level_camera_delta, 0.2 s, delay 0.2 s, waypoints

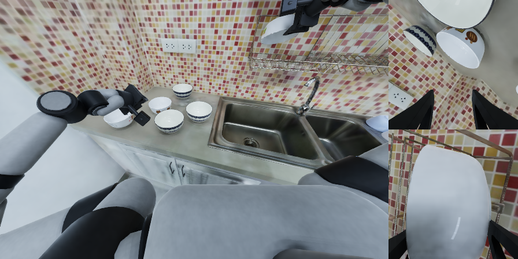R 389 14 627, -8 49 87, -3 -87 48, 64. L -231 260 430, 17 58 80, -76 59 -27, 40. Base. Camera 438, 0 71 70, 100 0 0

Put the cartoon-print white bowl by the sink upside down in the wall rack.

R499550525498500499459 L456514497489494497501 B500500500
